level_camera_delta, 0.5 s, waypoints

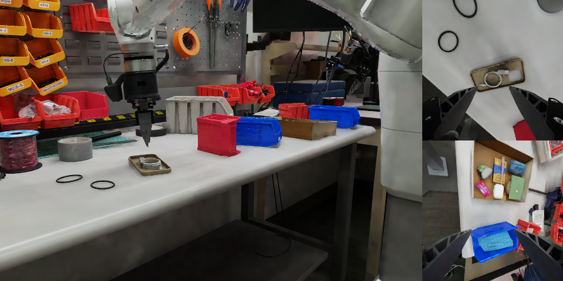R 475 78 1335, -27 94 21, -72 -34 61, 82. L -144 168 826, 8 100 2, -15 -1 99, 62. Camera 239, 0 20 98, 100 0 0

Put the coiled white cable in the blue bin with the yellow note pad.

R500500500500500500501 L501548500499515494501
